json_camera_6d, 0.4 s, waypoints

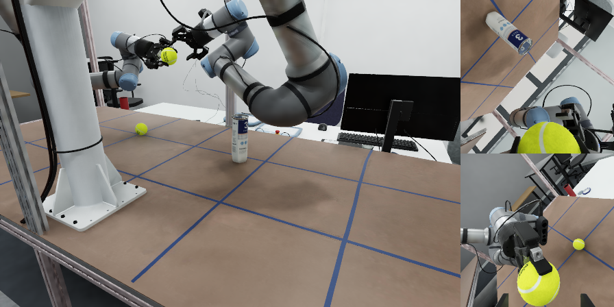R -209 -414 1134, -77 27 58, 63 45 63, 87. L -244 -397 1159, 85 38 -36, 47 -86 19, 68. Camera 520, 1 -93 -38
{"right": {"position": [-0.209, -0.414, 1.134], "rotation": [0.088, -0.850, 0.519, 0.635, 0.450, 0.628], "gripper": 0.087}, "left": {"position": [-0.244, -0.397, 1.159], "rotation": [0.232, 0.333, 0.914, 0.470, -0.861, 0.194], "gripper": 0.068}}

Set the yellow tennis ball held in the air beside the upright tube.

{"right": {"position": [-0.212, -0.416, 1.133], "rotation": [0.087, -0.850, 0.520, 0.635, 0.450, 0.629], "gripper": 0.088}, "left": {"position": [-0.244, -0.399, 1.158], "rotation": [0.231, 0.332, 0.914, 0.472, -0.860, 0.193], "gripper": 0.027}}
